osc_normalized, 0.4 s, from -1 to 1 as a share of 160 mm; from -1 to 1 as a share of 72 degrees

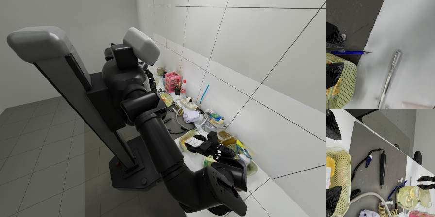R 272 -290 143, -14 84 -53, 99 17 0, 81. L 302 322 86, 12 -30 -95, 92 39 0, 26. Camera -59 -503 810, 34 61 -71, 87 -49 0

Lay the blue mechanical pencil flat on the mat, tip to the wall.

[0.000, 0.000, 0.000, 0.000, 0.000, 0.000, -0.76, -0.001, 0.003, -0.221, -0.013, -0.006, -0.015, 0.43]
